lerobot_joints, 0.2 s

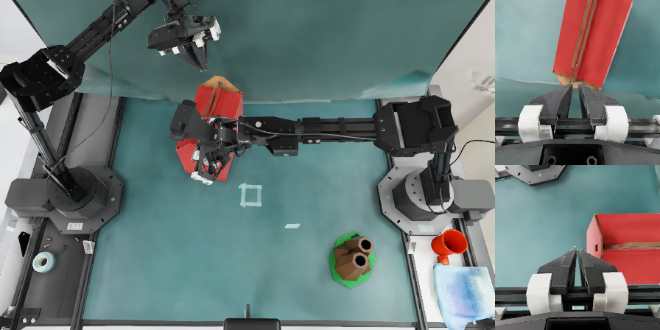R joints -1 25 -21 -10 52 16, 41 125 201, 14 56 -81, 97 -23 1, 0. L joints 50 15 -21 -26 97 139, 271 122 263, -30 -31 -90, -2 95 -32, 6. Camera -304 -1 906, 42 1 -91, 0 -100 -1
{"right_j1.pos": -1.1, "right_j2.pos": 24.7, "right_j3.pos": -20.8, "right_j4.pos": -10.5, "right_j5.pos": 52.0, "right_j6.pos": 15.8, "right_grip.pos": 0, "left_j1.pos": 50.0, "left_j2.pos": 14.8, "left_j3.pos": -21.2, "left_j4.pos": -25.9, "left_j5.pos": 96.9, "left_j6.pos": 138.6, "left_grip.pos": 9}

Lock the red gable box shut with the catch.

{"right_j1.pos": -1.6, "right_j2.pos": 25.0, "right_j3.pos": -20.8, "right_j4.pos": -10.4, "right_j5.pos": 51.9, "right_j6.pos": 15.5, "right_grip.pos": 0, "left_j1.pos": 45.2, "left_j2.pos": 20.3, "left_j3.pos": -30.9, "left_j4.pos": -16.0, "left_j5.pos": 100.0, "left_j6.pos": 139.8, "left_grip.pos": 18}
